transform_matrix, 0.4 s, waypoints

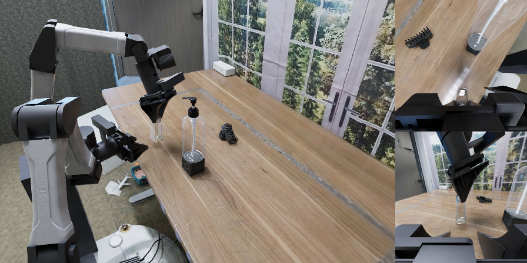R 300 107 48, 96 27 0, 27 -96 0, 65. L 382 137 114, 18 -36 -92, -86 -51 3, 31. Camera 97 -627 603, 42 71 -56, 86 -51 0
right matrix: 0.003 0.269 0.963 0.300 -0.003 -0.963 0.269 0.107 1.000 -0.004 -0.002 0.048; gripper: 0.065
left matrix: 0.480 -0.858 0.182 0.382 -0.780 -0.512 -0.359 0.137 0.402 0.030 -0.915 0.114; gripper: 0.031

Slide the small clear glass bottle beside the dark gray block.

right matrix: 0.005 0.267 0.964 0.299 0.001 -0.964 0.267 0.106 1.000 0.000 -0.005 0.046; gripper: 0.064
left matrix: 0.350 -0.919 0.179 0.379 -0.827 -0.393 -0.402 0.126 0.440 -0.007 -0.898 0.116; gripper: 0.012
